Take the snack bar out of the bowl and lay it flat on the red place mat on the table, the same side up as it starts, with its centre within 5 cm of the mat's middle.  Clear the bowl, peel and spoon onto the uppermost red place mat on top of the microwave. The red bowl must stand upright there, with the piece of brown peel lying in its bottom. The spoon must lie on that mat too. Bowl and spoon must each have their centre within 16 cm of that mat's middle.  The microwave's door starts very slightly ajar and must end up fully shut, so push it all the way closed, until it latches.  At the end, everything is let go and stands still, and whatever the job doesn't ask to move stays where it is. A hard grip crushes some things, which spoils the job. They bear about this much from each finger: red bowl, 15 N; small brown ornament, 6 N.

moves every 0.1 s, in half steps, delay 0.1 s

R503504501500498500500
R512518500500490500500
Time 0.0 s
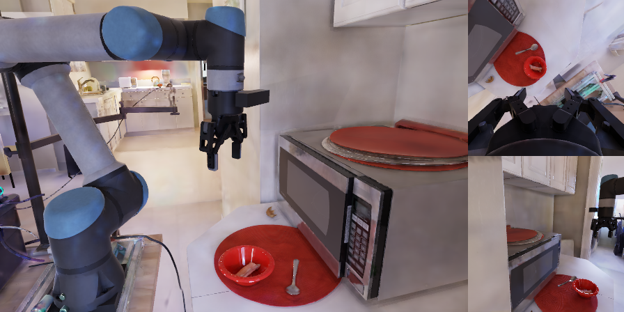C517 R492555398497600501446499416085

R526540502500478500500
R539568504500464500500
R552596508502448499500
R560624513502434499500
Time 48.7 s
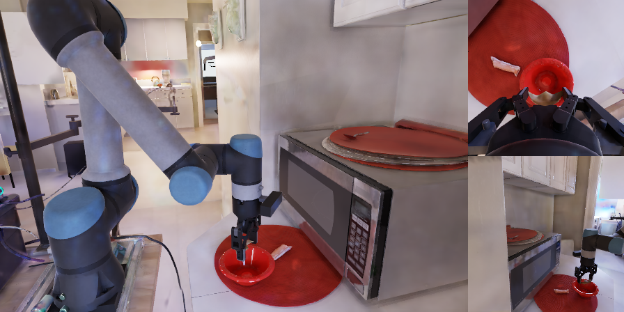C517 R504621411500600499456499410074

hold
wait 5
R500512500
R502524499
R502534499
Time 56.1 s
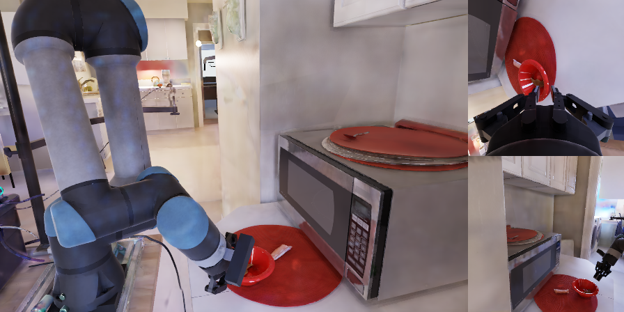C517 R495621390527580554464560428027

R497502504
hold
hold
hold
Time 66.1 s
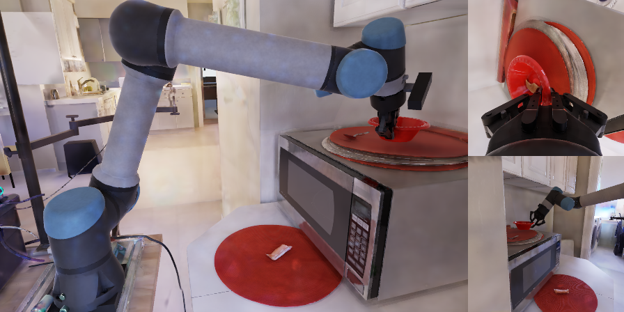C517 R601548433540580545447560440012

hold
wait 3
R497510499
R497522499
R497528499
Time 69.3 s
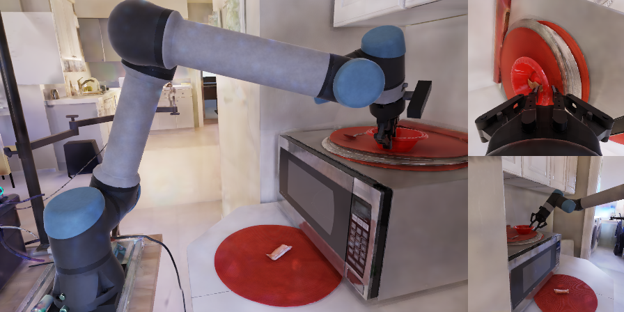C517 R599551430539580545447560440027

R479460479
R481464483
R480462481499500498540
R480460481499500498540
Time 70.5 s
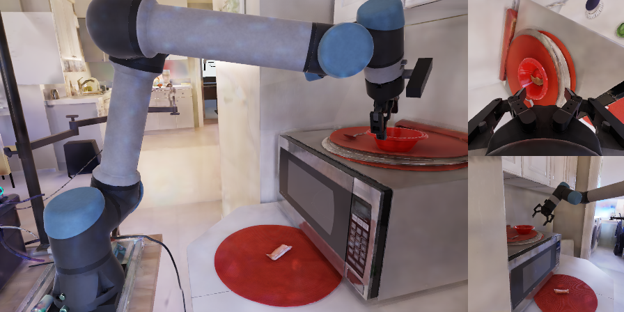C517 R593540423539580545447560440085

R479456479
R483460482
R486468487
R491476491
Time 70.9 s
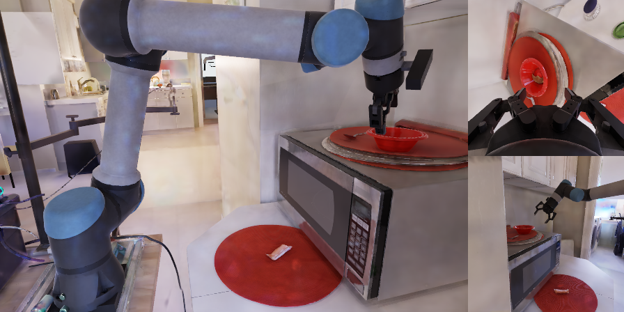C517 R591536421539580546447560440085

R495482496
R496486497
R497488499
R498490501
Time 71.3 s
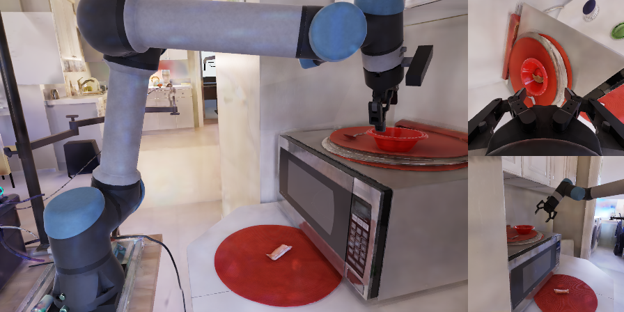C517 R590535420539580546447560440085

R500494500
hold
hold
hold
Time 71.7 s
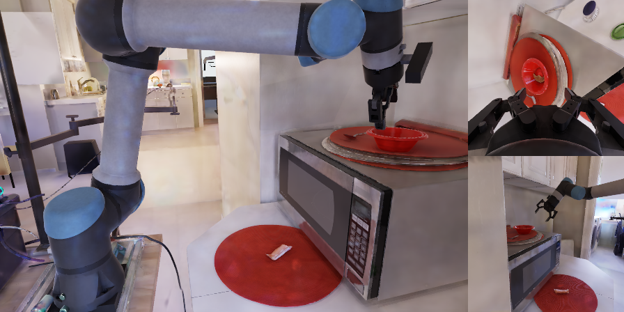C517 R590533420540580545448560440085

hold
hold
hold
hold
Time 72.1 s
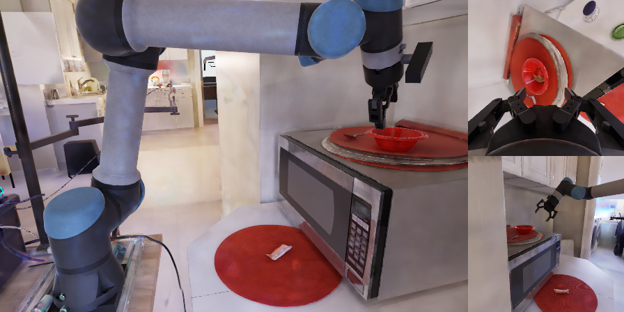C517 R590533420540580545448560440085

hold
hold
hold
hold
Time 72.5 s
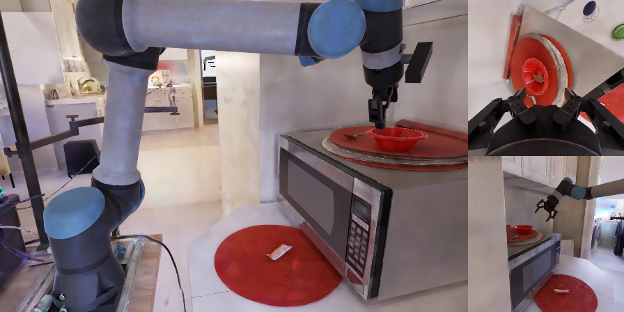C517 R590533420540580545448560440085

hold
hold
hold
hold
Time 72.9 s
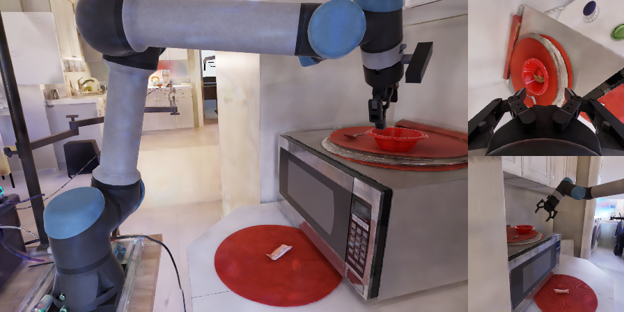C517 R590534420540580545448560440085

done
